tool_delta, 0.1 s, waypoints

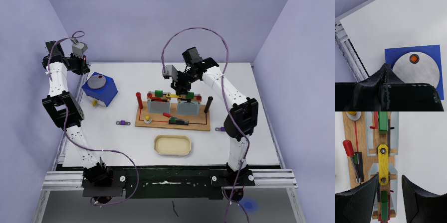R 52 747 563, -61 78 15, 8 -13 99, 39. L -430 756 708, 36 62 70, 89 0 -46, 0. Camera 942, 0 86 50, 100 0 0

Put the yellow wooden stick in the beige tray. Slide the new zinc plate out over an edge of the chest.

R503492502504503501501 L500500500500500500500
